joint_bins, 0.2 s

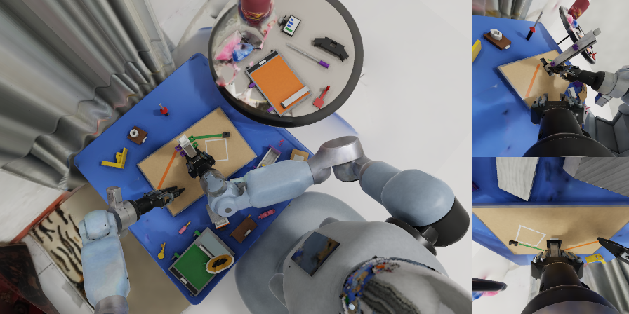R joints -34 80 -34 84 -111 11 -72, 521 0 37, 69 -13 -71, 19 98 0, 30. L joints -7 -52 77 -54 -74 26 61, 463 118 59, -20 -74 -64, -65 -39 65, 39. Camera 267 52 1304, 10 -11 -99, -73 -69 0

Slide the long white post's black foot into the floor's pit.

129 128 128 127 128 128 129 62 128 128 128 128 128 128 128 96
